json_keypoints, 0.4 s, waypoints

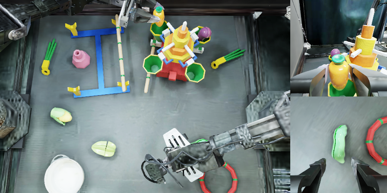R -99 -164 60, 16 -27 -95, -87 -49 0, 44. L 310 -64 182, -29 -95 -10, -96 28 7, 33. Camera -151 -21 908, 26 0 -97, 0 -100 0
{"right": {"points": [-118.0, -132.1, 173.8, -71.5, -148.7, 59.8, -127.2, -180.2, 59.6]}, "left": {"points": [344.5, 50.3, 193.2, 284.8, -56.7, 183.6, 335.4, -71.5, 179.9]}}

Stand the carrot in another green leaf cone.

{"right": {"points": [-118.0, -132.2, 173.7, -71.6, -149.0, 59.8, -127.0, -180.2, 59.6]}, "left": {"points": [337.0, 48.6, 167.7, 293.0, -63.0, 156.6, 312.1, -68.5, 154.8]}}
